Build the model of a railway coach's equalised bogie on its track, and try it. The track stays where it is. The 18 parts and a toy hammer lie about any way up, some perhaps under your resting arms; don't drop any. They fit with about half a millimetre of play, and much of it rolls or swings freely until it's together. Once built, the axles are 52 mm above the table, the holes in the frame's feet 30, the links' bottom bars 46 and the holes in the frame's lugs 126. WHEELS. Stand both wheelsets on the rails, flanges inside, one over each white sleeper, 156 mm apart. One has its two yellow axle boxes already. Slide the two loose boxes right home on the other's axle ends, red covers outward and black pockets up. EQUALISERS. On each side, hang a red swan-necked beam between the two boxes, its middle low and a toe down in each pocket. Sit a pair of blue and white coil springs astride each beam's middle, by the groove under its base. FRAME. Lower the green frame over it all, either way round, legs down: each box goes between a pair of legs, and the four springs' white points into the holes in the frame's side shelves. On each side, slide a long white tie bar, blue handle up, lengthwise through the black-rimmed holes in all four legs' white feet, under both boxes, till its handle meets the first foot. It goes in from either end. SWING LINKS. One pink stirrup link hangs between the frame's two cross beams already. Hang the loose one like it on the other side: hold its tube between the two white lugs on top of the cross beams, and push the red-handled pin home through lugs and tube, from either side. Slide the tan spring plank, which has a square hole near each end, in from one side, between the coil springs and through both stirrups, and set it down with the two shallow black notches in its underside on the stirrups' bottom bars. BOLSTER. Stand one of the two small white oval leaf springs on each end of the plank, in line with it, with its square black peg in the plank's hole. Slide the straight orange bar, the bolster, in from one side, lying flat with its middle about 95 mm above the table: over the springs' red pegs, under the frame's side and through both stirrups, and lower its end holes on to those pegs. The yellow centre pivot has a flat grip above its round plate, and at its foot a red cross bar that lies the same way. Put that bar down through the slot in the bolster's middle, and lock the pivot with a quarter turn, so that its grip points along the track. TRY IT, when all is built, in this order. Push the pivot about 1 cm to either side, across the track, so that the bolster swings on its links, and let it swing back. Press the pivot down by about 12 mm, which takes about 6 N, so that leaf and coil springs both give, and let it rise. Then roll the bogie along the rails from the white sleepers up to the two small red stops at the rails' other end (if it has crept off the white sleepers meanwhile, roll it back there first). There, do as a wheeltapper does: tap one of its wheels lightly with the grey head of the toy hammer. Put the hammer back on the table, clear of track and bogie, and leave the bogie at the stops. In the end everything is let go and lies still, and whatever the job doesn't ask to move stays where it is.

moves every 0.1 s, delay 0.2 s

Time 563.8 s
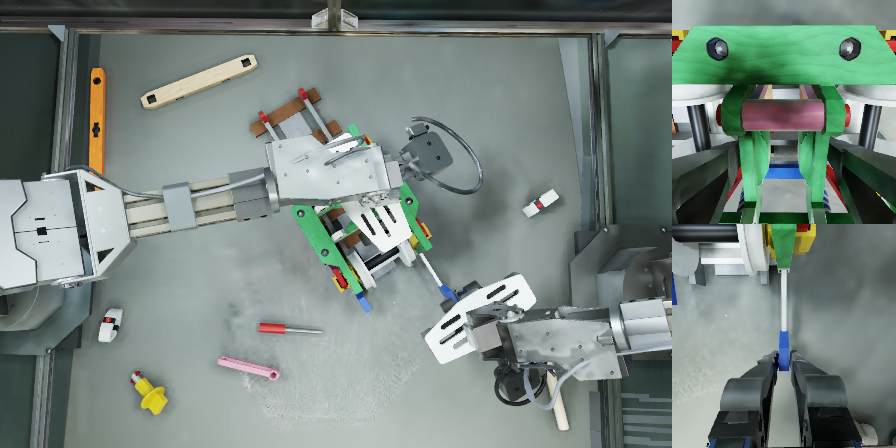C583 R551700248492599514585499552009 L514688278500600501448500585053

R496500504
R496499504
R496499504
R497500504
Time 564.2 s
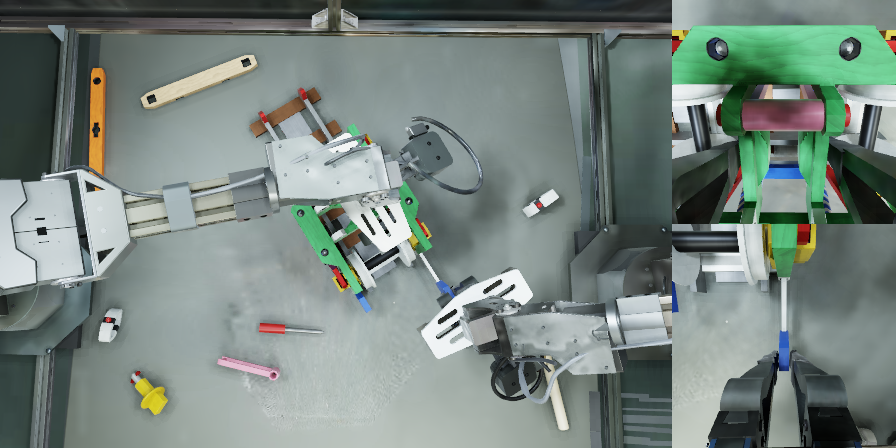C583 R550700250492599514585499552009 L514688278500600501448500585053

R497500504
R496500504
R496500504
R496500505
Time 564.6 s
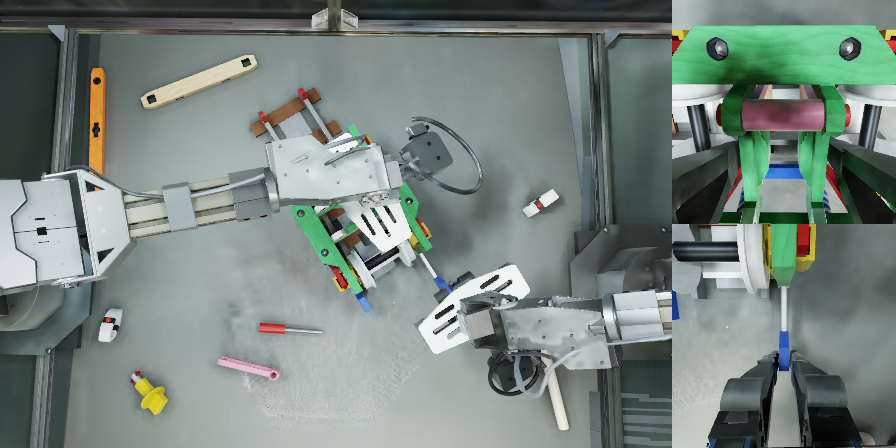C583 R549700251492599514585499552009 L514688278500600501448500585053

R496500504
R497500505
R496500505
R496500505
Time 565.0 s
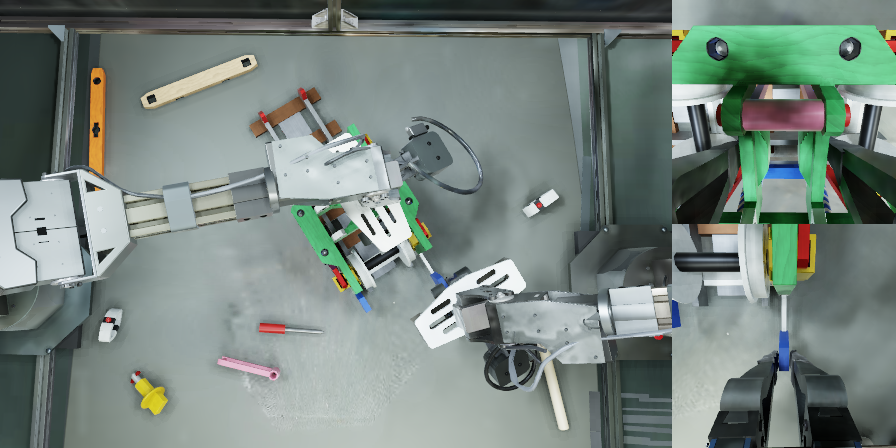C583 R548700253492599514585499552009 L514688278500600501448500585053

R496500504
R497500504
R496500504
R497500505
